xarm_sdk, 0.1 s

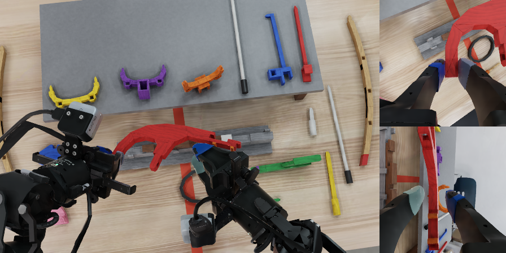R 261 -14 171, 77 53 -37, 41 4 91, 28. L 278 113 151, 37 -46 -81, -44 -85 28, 14. Camera 130 14 824, 26 -3 -97, -12 -99 0
right.set_servo_cartesian([260.6, -14.0, 170.7, 111.9, -11.0, 120.3])
right.set_gripper_position(237)
left.set_servo_cartesian([277.9, 113.4, 150.6, 160.9, -31.2, -17.2])
left.set_gripper_position(120)

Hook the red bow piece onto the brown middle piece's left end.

right.set_servo_cartesian([265.4, -6.2, 167.6, 112.3, -9.5, 121.2])
right.set_gripper_position(228)
left.set_servo_cartesian([278.1, 113.2, 151.0, 160.9, -31.3, -17.2])
left.set_gripper_position(0)
